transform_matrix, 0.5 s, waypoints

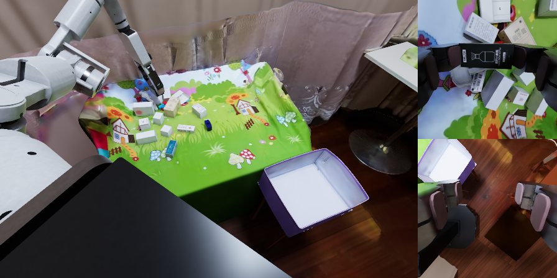R 381 -405 396, 27 2 -96, 0 -100 -3, 101. L 557 693 89, 10 -22 -97, -34 -92 17, 68. Base. Head 34 53. Camera 51 36 710, 50 35 -79, 57 -82 0
right matrix: 0.961 -0.002 0.275 0.381 -0.009 -1.000 0.024 -0.405 0.275 -0.025 -0.961 0.396; gripper: 0.101
left matrix: 0.934 -0.343 0.101 0.557 -0.315 -0.923 -0.221 0.693 0.169 0.174 -0.970 0.089; gripper: 0.068
base: 0.000 0.000 0.000
head: 0.600 0.918

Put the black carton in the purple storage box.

right matrix: 0.962 -0.002 0.275 0.381 -0.009 -1.000 0.023 -0.405 0.275 -0.025 -0.961 0.396
left matrix: 0.935 -0.340 0.098 0.560 -0.313 -0.924 -0.222 0.693 0.166 0.177 -0.970 0.109; gripper: 0.031
base: 0.000 0.000 0.001
head: 0.597 0.917
